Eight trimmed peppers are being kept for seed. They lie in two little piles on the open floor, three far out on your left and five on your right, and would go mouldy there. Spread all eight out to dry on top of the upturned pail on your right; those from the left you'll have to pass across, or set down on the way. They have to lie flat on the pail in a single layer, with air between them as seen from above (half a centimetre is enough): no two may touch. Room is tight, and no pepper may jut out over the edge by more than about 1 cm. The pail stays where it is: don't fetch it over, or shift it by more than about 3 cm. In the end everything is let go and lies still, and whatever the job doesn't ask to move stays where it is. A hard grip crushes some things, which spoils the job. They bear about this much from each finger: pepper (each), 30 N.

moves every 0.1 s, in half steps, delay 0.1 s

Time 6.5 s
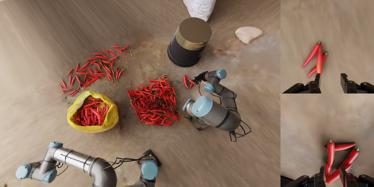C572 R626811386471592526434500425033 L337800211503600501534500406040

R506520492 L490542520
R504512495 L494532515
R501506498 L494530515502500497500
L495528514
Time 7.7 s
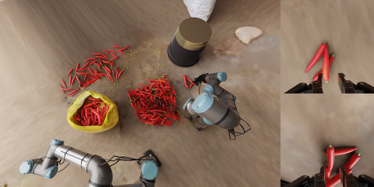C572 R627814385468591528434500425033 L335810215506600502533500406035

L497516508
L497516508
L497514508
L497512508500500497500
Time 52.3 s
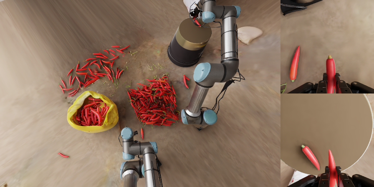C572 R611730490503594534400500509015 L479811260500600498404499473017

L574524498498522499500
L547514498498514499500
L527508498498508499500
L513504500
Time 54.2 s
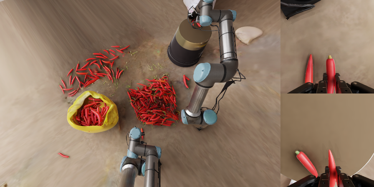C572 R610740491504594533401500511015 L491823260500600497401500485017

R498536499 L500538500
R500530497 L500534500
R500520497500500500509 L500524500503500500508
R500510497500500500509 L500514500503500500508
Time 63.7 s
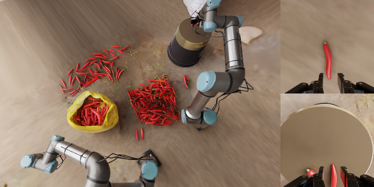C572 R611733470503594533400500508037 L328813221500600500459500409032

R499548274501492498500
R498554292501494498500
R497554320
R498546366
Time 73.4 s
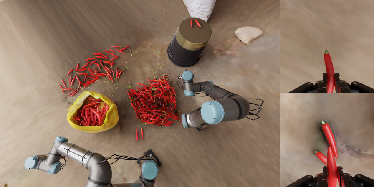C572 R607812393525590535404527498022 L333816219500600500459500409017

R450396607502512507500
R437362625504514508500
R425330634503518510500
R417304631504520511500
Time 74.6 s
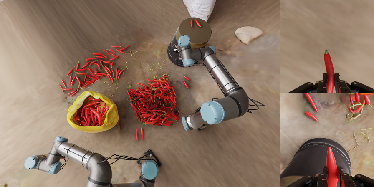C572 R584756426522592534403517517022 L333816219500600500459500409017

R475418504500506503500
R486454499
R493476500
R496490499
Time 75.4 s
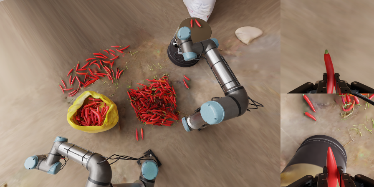C572 R581744427521592534403515520022 L333816219500600500459500409017

R500490527500504503500
R501478558502508504500
R505464596502514507500
R511454633503520510500
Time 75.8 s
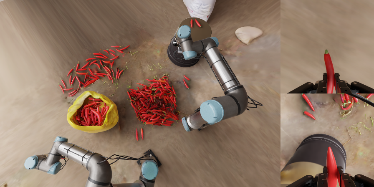C572 R580742430521592534403514522022 L333816219500600500459500409017

R518446666503524512500
R527446688502528514500
R536448702504530515500
R547456708502530517500
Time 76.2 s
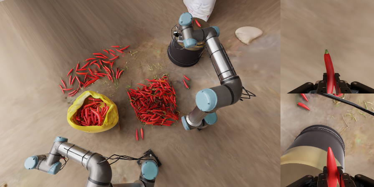C572 R582736448520592533405509531022 L333815219500600500459500409017

R556464702504532518500
R563476689504530515500
R565484671504528515500
R563494647503526512500
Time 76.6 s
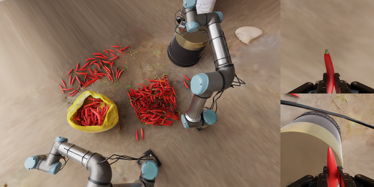C572 R587731472517593532410502543022 L333815219500600500459500409017

R556500619503522510500
R544502585501516508500
R531504556501510506500
R519504532500506503500
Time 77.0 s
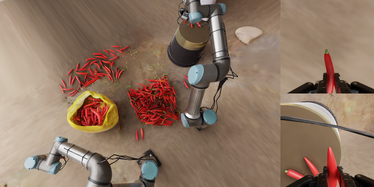C572 R594730487516594531414498551022 L333815219500600500459500409017

R512504517
R507502508
R505502504
R503502502
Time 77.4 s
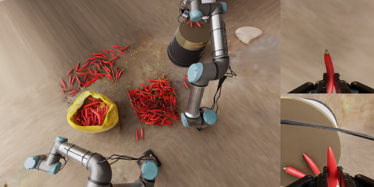C572 R595730490516594531415497552022 L333815219500600500459500409017

R503502502
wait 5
L509494504500502500500
L534476518500506500500
L572452537500514500500
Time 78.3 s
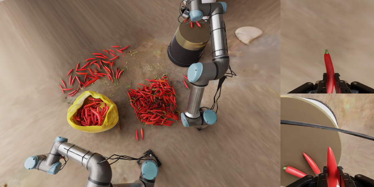C572 R596730490516594531415497553022 L333815219500600500458500409017

L621426555500522500500
L671404568500530500500
L721392572500536500500
L684416555500528500500
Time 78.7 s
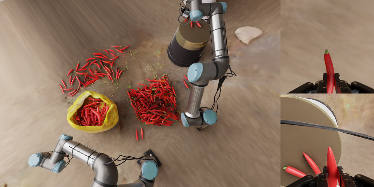C572 R596730491516594531415497553022 L345807225500600500451500413017

L714420548500532500500
L741432535500536500500
L696450524500530500500
L723460512500534500500
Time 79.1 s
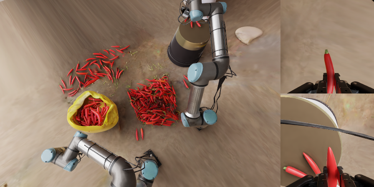C572 R596730491516594531415497553022 L371796231500600500440500420017

L738476498500536500500
L756492484500538500500
L703500482500530500500
L695514473500530500500
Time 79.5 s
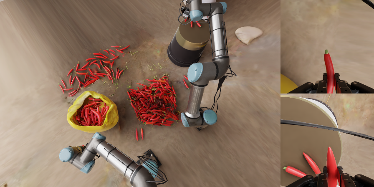C572 R596730491516594531415497553022 L398792232499600500429500430017

L674526468500528500500
L656532465501526498500
L623530469501520498500
L584524478501514498500
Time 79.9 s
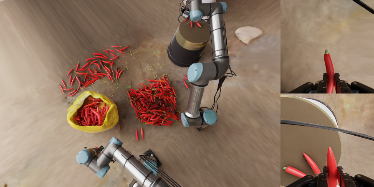C572 R596730491516594531415497553022 L420794228499600501421500438017

L550516487500508500500
L528510493
L514506495
L507504498
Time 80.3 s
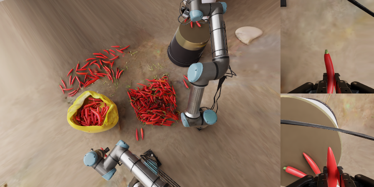C572 R596730490516594531415497553022 L428796226500600501419500442017

L504502498
hold
hold
hold
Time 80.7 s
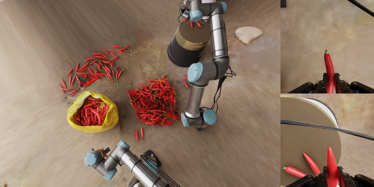C572 R596730490516594531415497553022 L428796226499600501418500442017

L504502508500502500500
L520510530500510500500
L543518562500520500500
L574530595500532500500
L605540621500542500500
L635550636500552500500
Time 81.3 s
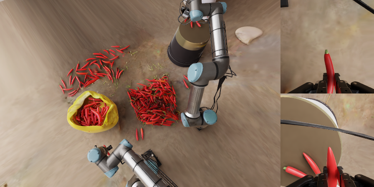C572 R596730490516594531415497553022 L433798233500600501414500448017

L660558640502560501500
L676562632502564501500
L684564615502564501500
L681562592502562501500
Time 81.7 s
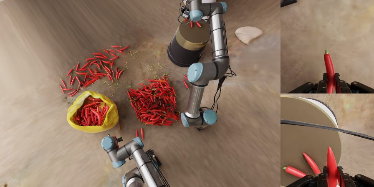C572 R596730490516594531415497553022 L451805249499600501405500470017

L667556570502556501500
L641548548500548500500
L606536532500536500500
L568524519500524500500
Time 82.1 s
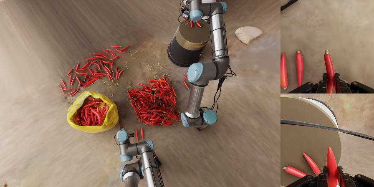C572 R596730490516594531415497553022 L471812259499600501400499493017

L540514510500514500500
L521506506500508500500
L510502503
L504500501
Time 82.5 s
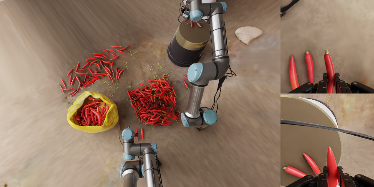C572 R596730490516594531415497553022 L478814260499600501400499501017

hold
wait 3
R501510498500490500500 L499510502
R504522498500480500500 L499522502
R507532498502474501500 L499532502
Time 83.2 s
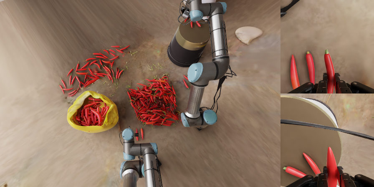C572 R596731490516594531414497552022 L478814261499600501400499502017

R510540497502470501500 L500540500
R510542497502476501500 L500542500
R507544498500484500500 L500544500
R506546499500490500500 L500546500
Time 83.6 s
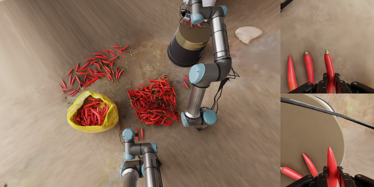C572 R596735490512594533409497542022 L478819261499600501400499502017

R503546500 L500546500
R503546500 L500546500
R503546500 L500544500
R503540500 L498540499
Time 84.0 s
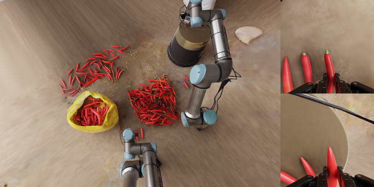C572 R597741490511594533408497539022 L478824261499600501400499502017

R503536500 L498534499
R502526501500500500507 L500524500500498500507
R502516501500500500507 L500516500500498500507
R502508501500500500507 L500508500500498500507
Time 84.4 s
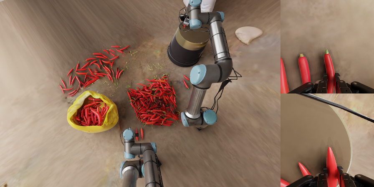C572 R597745490511594533408497539022 L478828261499600501400499502017

R502504501500500500507 L500504500500500500507
hold
hold
hold
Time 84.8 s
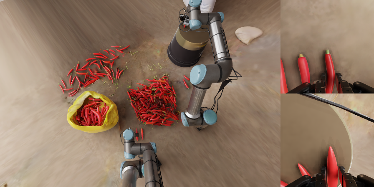C572 R597746490511594533408497539029 L478829261499600501400499502024

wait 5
R500490500 L500490500
R500480500 L500480500
R500470500 L500470500
R500464500 L499464502
R500462500 L499460502
R500462500 L499458502
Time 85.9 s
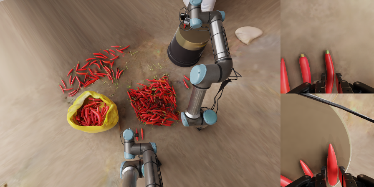C572 R597742490511594533408497539029 L478826260499600501400499502024

R500462500500500500506 L499458502501500498526
R500462500500500500506 L500456500501500498526
R499460502500500500506 L502456501501500498526
R499460502500500500506 L502456501500498500526
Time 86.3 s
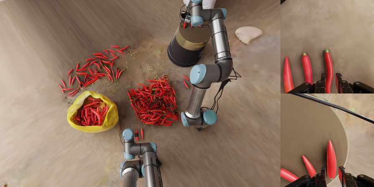C572 R597737490511594533408496539032 L478821260500600501400500502028

R499470502 L502466501500498500518
R500480500 L502476501
R500490500 L500486503
L499492502
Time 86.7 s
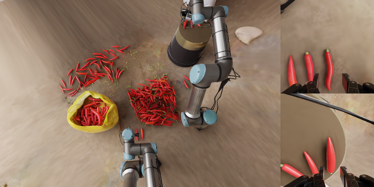C572 R597733490511594534408496539035 L478817260500600501400500501050

L499496502
hold
hold
hold
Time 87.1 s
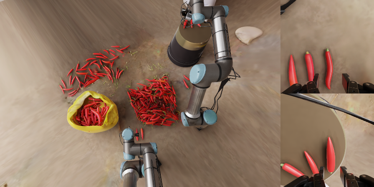C572 R597733490511594533408496539035 L478816261500600501400500501050

hold
L496500499
L483494500500492500500
L464484498500482500500
L438472496500468500500
L410460487500454500500
L382448477500442500500
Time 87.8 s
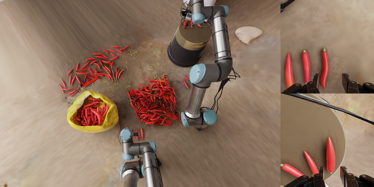C572 R597733490511594533408497539035 L474815260500600502400500494050

L358438463500430500500
L335430444498420499500
L317424421498412499500
L305418394498406499500
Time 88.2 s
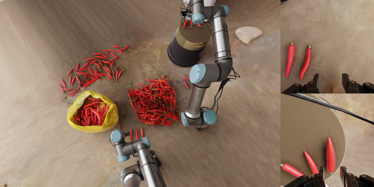C572 R597733490511594533408497539035 L458807257499600501406500467050

L299416368498402499500
L347436388498424499500
L349436367498422499500
L356434345500420500500
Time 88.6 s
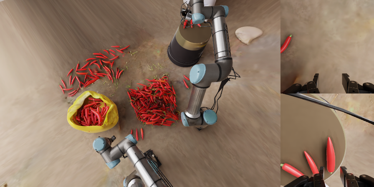C572 R597733490511594533408497539035 L435798244499600501424500434050

L353430315500414500500
L360426290500410500500
L397444331500430500500
L412446324498434499500
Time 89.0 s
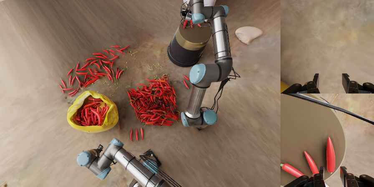C572 R597733490511594533408497539035 L418790224499600500451500413050

L427450323500438497500
L435450319500438497500
L448454326501442498500
L461462348501450498500
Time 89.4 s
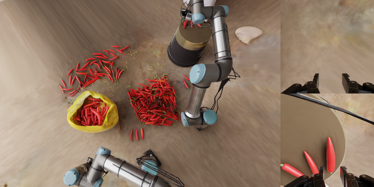C572 R597733490511594533408497539035 L408783203500600500476500403050

L476472385500462500500
L486482425500476500500
L494490458500486500500
L497496478500494500500
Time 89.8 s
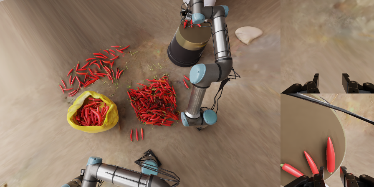C572 R597733490511594533408497539035 L404779188500600500493500400050

L500500490
L501500496
hold
hold
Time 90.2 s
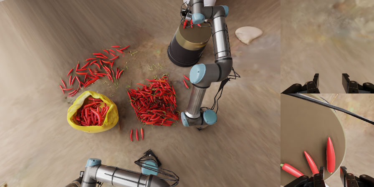C572 R597733490511594533408497539035 L404779186500600500495500400050

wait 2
R504498495
R510496480498494499500
R522494457496484499500
R534490428494474498500
R545492396491462498500
R553494365491452498500
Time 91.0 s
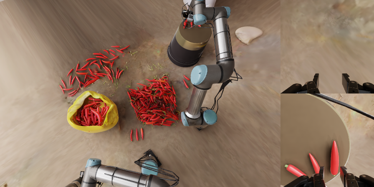C572 R599733485509594532406498534035 L404779186500600500495500400050

R558502336491444498500
R557514313491438498500
R552526294493436500500
R544542284494434501500
